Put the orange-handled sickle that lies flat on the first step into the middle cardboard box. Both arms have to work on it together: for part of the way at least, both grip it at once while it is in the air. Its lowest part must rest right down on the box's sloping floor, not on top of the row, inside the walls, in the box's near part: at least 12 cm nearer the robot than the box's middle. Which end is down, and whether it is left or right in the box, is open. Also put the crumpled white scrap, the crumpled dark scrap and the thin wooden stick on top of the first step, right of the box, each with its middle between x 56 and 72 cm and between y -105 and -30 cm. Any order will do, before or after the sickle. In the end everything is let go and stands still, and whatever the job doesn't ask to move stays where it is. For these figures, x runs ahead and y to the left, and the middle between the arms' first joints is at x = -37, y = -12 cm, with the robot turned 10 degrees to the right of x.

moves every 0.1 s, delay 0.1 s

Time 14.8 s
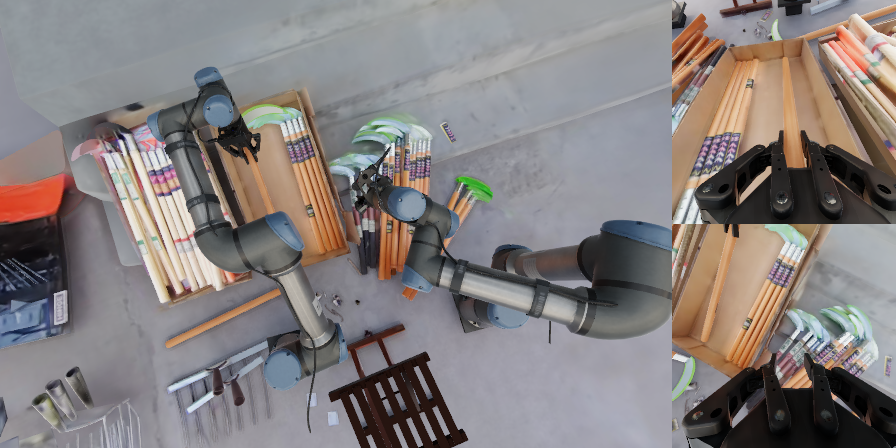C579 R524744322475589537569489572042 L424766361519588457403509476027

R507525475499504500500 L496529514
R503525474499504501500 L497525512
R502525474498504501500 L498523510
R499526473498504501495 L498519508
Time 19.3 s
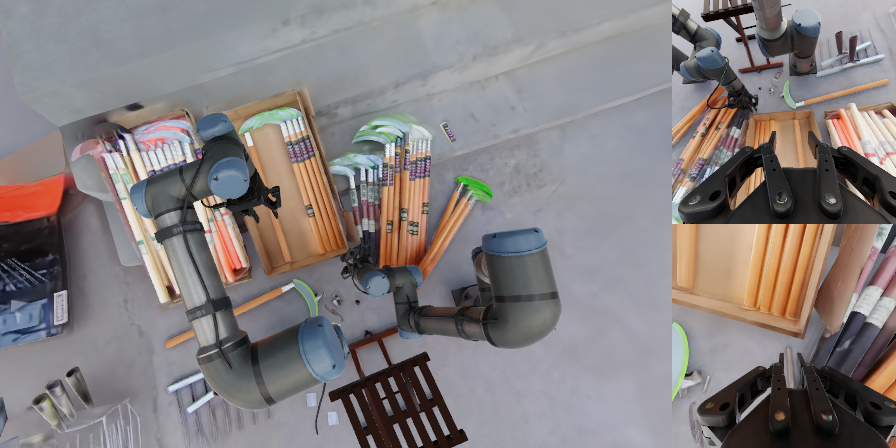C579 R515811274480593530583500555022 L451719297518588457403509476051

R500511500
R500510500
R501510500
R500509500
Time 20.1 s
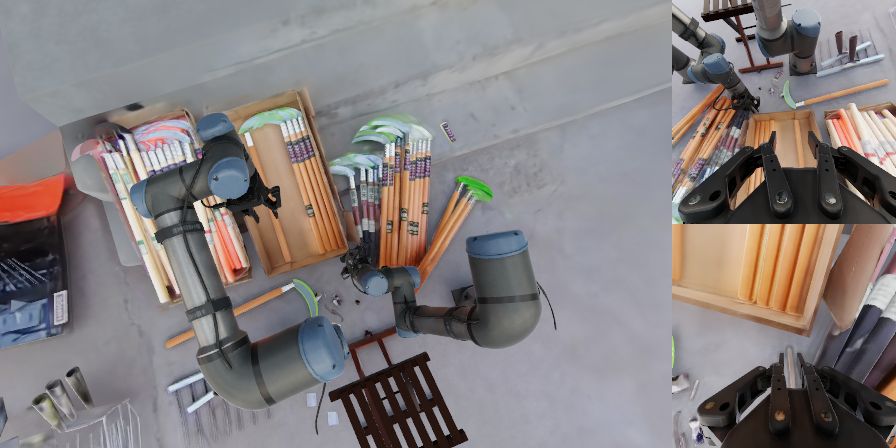C579 R515817274480593530583500555022 L451719297518588457403509476051

R500503500
R500503500
R500503500
R500502500
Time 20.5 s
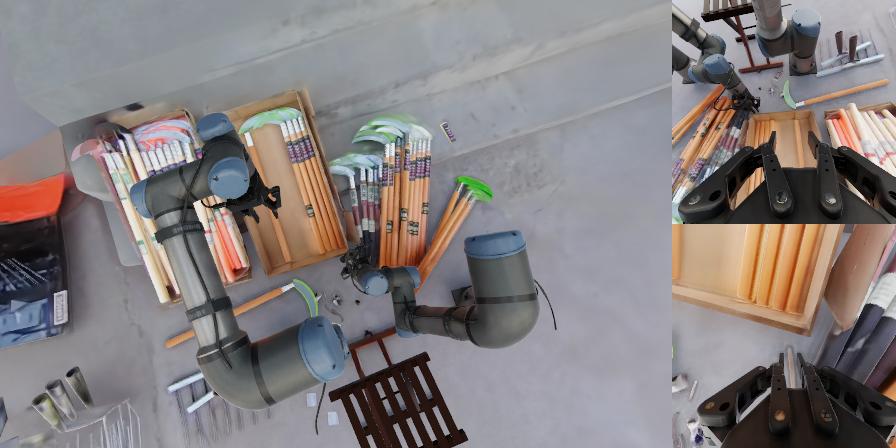C579 R515818274480593530583500555022 L451719297518588457403509476051

R500502500
R500502500
R500503500
R500503500
R500503500
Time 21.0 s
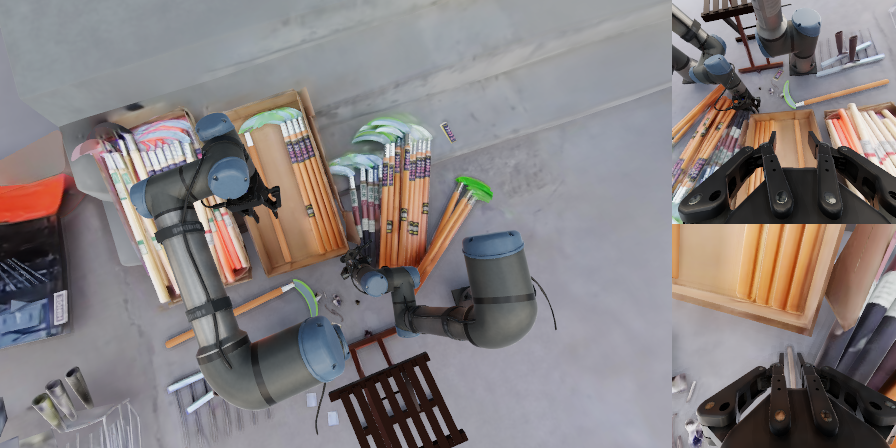C579 R515818274480593530583500555022 L451719297518588457403509476051

R500502500
R500502500
R501502500
R501503500
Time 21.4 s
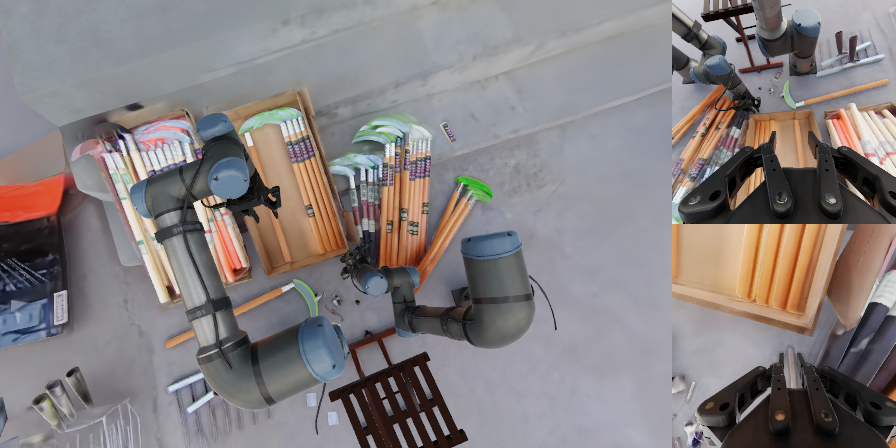C579 R515819274480593530583500555022 L451719297518588457403509476051

R500500500
hold
hold
hold
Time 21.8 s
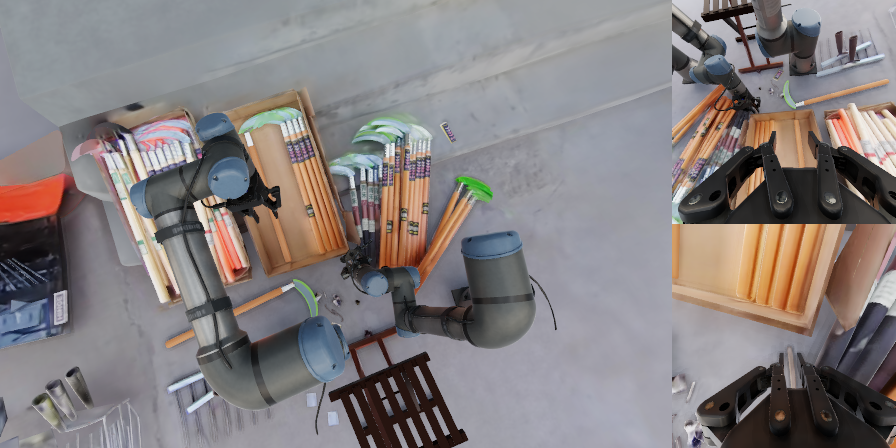C579 R515819274480593530583500555022 L451719297518588457403509476051

R499502500500500500478
R500500500
R500500500500500500504
R502492499500500500514
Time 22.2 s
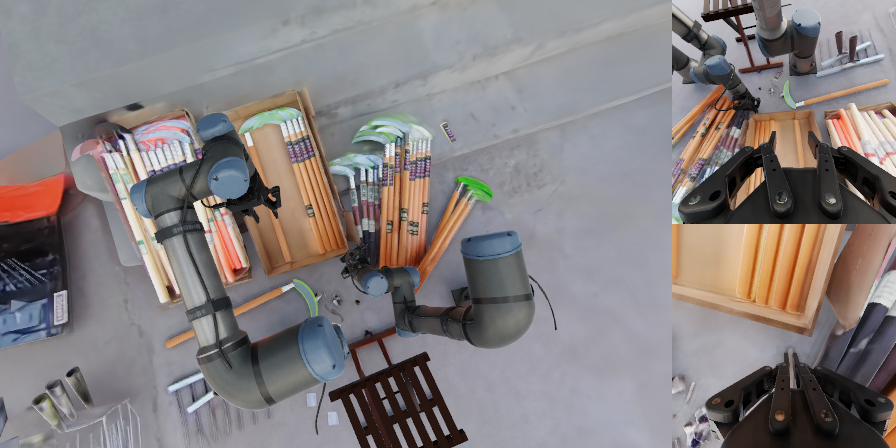C579 R515818274480593530583500555008 L451719297518588457403509476051

R501494499500500500514
R501494499
hold
hold
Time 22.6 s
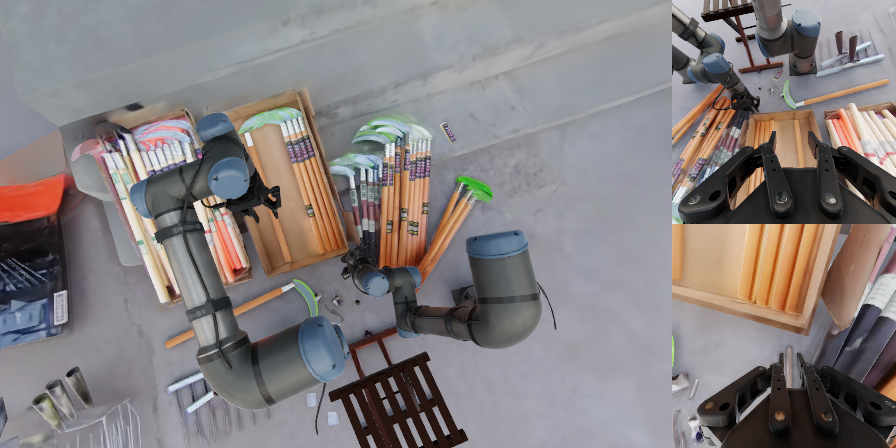C579 R516817274480593530583500555022 L451719297518588457403509476051

R499500500500500500478
R499500500500500500478
R499500500500500500480
hold
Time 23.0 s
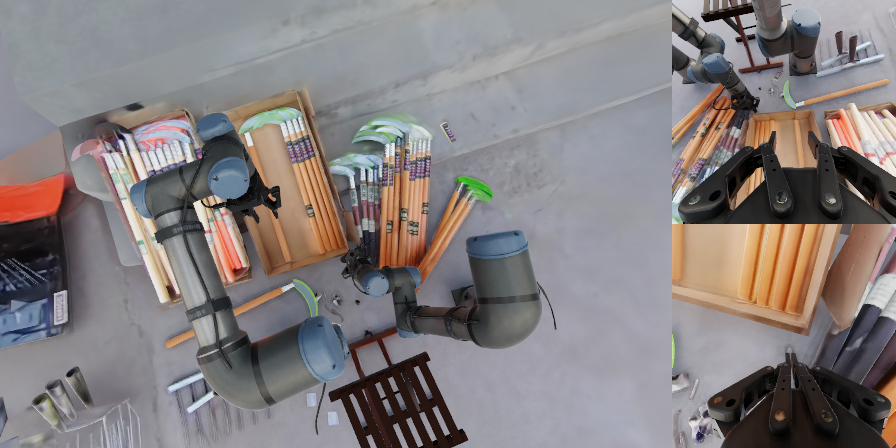C579 R516817274480593530583500555002 L451719297518588457403509476051

hold
hold
R500500500500500500521
R500500500500500500521
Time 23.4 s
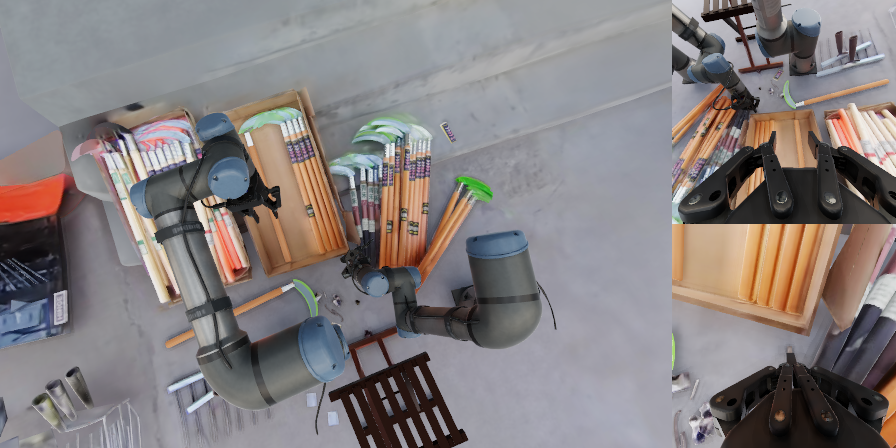C579 R516817274480593530583500555001 L451719297518588457403509476051

R500501500500500500519
R500502500500500500506
R500502500
R500502500
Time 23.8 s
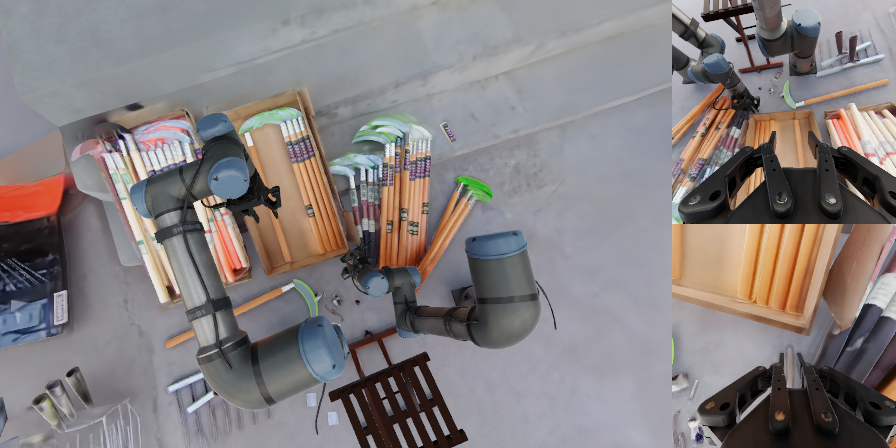C579 R516817274480593530583500555021 L451719297518588457403509476051

R500502500
hold
R500501500
hold
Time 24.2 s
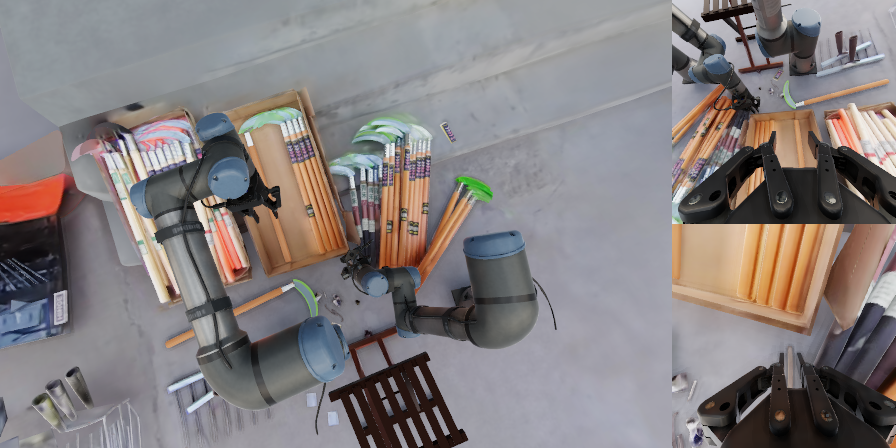C579 R516818274480593530583500555021 L451719297518588457403509476051

R500501500
R500501500
R500502500
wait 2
R500501500
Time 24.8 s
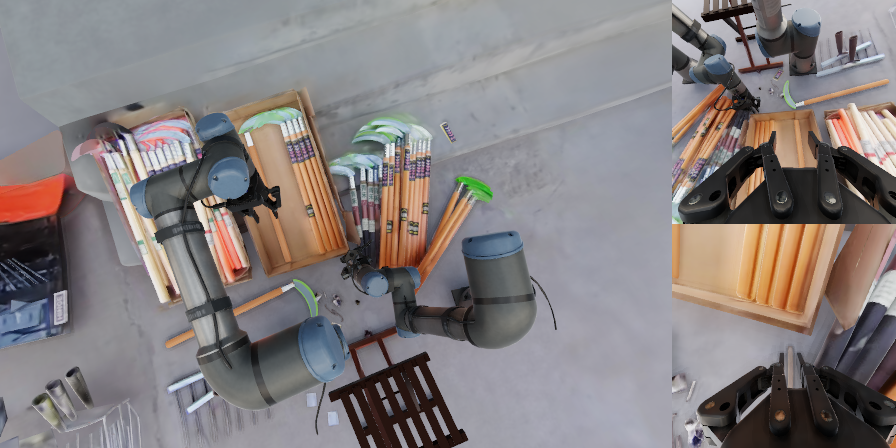C579 R516819274480593530583500555021 L451719297518588457403509476051

hold
R500502500
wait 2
R500501500
R500502500
R500500500
hold
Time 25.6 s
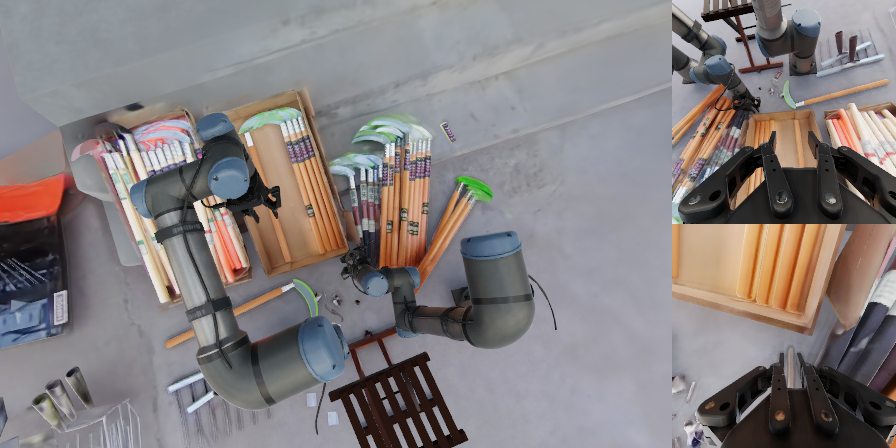C579 R515819274479593531583500555021 L451719297518588457403509476051

R501499500
hold
hold
hold
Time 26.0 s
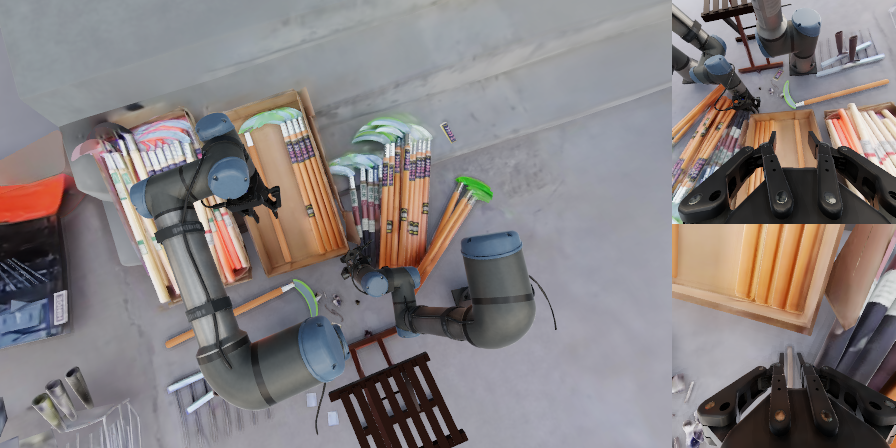C579 R516819274480593531583500555021 L451719297518588457403509476051

hold
R499499500500500501479
R499500500500500500479
R499500500500500500481
